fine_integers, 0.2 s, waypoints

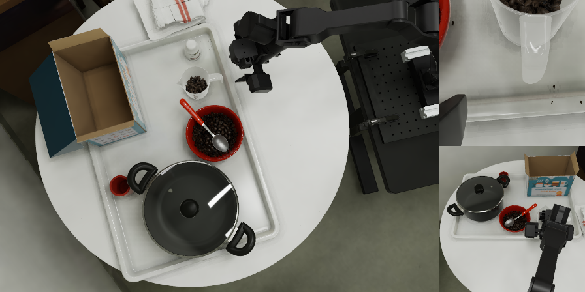R 543 -130 132, 59 0 -81, 0 -100 0, 65. Camera 663 213 1138, -3 -15 -99, -97 23 -1
54338,-13008,13247,29847,7,9731,6526

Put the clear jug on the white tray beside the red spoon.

50411,-12395,16053,29911,73,9655,8580
